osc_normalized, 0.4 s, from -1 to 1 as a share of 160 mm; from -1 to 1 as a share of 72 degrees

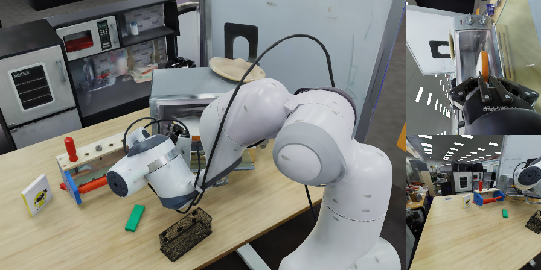R 582 -49 167, 39 -88 -27, -15 23 -96, 16. Camera -163 508 915, 59 -50 -63, -65 -76 0

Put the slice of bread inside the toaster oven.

[0.120, -0.252, -0.070, 0.000, 0.002, -0.001, 1.00]
